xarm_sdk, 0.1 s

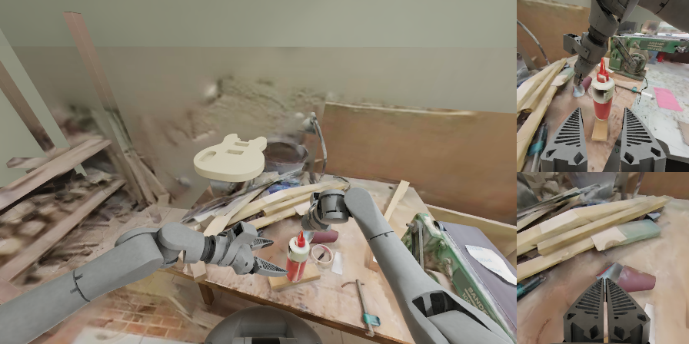R 442 -190 89, 50 -3 -87, -6 -100 0, 3. L 251 -34 177, 27 -77 -57, -94 -33 0, 99. Base. Camera -111 25 740, 84 0 -55, 0 -100 0
right.set_servo_cartesian([441.9, -189.8, 89.1, -179.9, -30.0, -3.6])
right.set_gripper_position(24)
left.set_servo_cartesian([251.2, -33.9, 176.7, -179.7, -55.0, -70.9])
left.set_gripper_position(701)
base.move(0.0, 0.0, 0.0)

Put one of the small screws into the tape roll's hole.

right.set_servo_cartesian([445.7, -187.1, 88.9, -179.7, -30.0, -4.1])
left.set_servo_cartesian([250.8, -34.8, 177.9, -179.8, -55.0, -70.9])
left.set_gripper_position(707)
base.move(-0.1, 0.0, 0.0)
